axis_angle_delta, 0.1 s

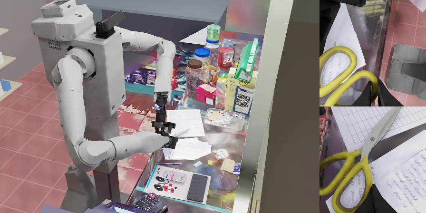R 441 24 17, 1 71 -70, 100 -1 0, 0. L 361 45 16, 12 -49 -86, -97 -23 0, 8. Base. Head 0 59. Camera 936 -1381 1284, -31 77 -56, 93 37 0

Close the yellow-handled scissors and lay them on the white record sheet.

right position: -0.4 -0.2 0.1; rotation: -0.53 -0.84 -0.13 0.1
left position: 0.0 0.0 0.0; gripper: 0.0
base: 0.0 0.0 0.0
